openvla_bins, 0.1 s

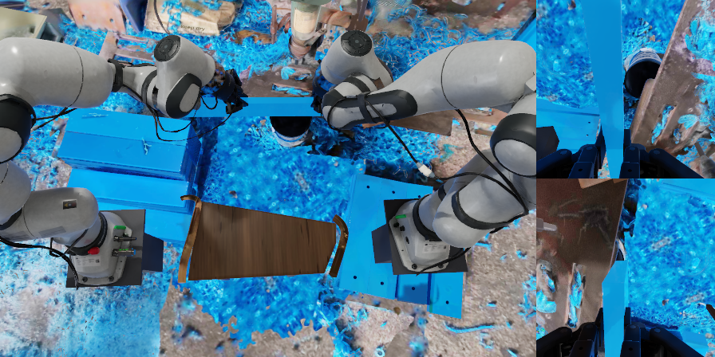R 144 -242 1141, -14 16 98, 2 99 -16, 22. L -74 -239 1118, 42 14 90, -3 -99 16, 22. Camera 1163, 0 -28 -96

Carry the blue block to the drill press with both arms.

130 128 128 128 128 128 1 130 128 128 128 128 128 1
